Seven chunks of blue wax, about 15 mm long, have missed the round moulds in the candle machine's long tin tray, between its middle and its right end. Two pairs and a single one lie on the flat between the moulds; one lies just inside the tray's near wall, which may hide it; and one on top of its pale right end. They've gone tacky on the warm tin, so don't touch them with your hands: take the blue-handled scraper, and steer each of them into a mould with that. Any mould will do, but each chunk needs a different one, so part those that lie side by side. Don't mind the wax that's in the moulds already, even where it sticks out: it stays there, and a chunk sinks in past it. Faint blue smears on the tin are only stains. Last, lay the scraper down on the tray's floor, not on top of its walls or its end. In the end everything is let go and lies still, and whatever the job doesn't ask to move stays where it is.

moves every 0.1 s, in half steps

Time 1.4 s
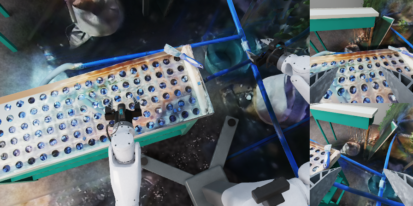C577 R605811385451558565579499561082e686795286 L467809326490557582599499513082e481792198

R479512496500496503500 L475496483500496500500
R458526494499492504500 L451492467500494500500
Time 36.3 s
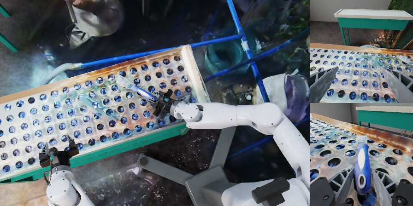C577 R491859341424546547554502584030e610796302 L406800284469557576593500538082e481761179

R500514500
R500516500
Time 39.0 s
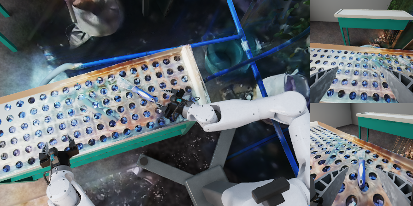C577 R502834335424545547554502584055e627786311 L406800284469557576593500538082e481761179

hold
hold
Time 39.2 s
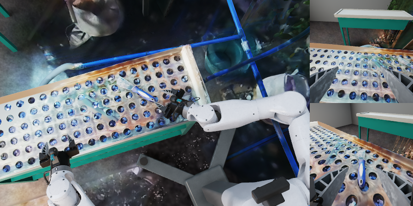C577 R502834335424545547554502584055e627786311 L406800284469557576593500538082e481761179

hold
hold
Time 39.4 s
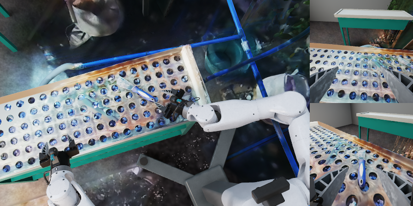C577 R502834335424546547554502584055e627786311 L406800284469557576593500538082e481761179

hold
hold
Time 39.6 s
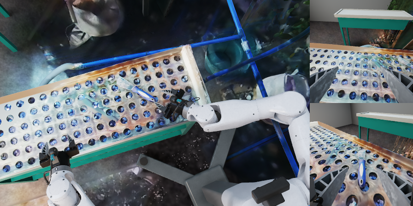C577 R502834335424546547554502584055e627786311 L406800284469557576593500538082e481761179

hold
hold
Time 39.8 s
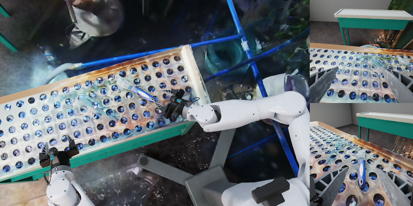C577 R502834335424546547554502584055e627786311 L406800284469557576593500538082e481761179

hold
hold
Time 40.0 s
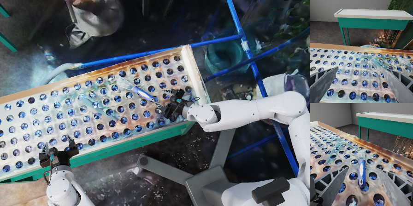C577 R502834335424546547554502584055e627786311 L406800284469557576593500538082e481761179

done
